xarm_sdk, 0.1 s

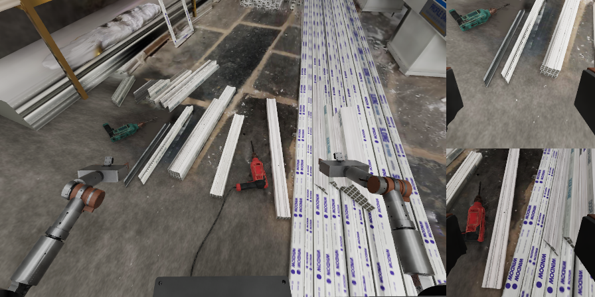R 670 -467 487, 75 -1 -66, 0 -100 2, 72. L 659 447 477, 74 0 -67, -1 -100 0, 72. Base. Head 0 52. Camera 155 1 1244, 61 -1 -79, -1 -100 0
right.set_servo_cartesian([669.8, -466.8, 487.1, 178.4, -48.5, 1.2])
right.set_gripper_position(849)
left.set_servo_cartesian([658.6, 447.4, 477.3, -179.7, -47.7, -0.7])
left.set_gripper_position(850)
base.move(0.0, 0.0, 0.0)
head.move(0.0, 52.2)

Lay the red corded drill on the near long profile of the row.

right.set_servo_cartesian([669.9, -466.7, 487.3, 178.4, -48.5, 1.2])
base.move(9.8, -0.3, 0.7)
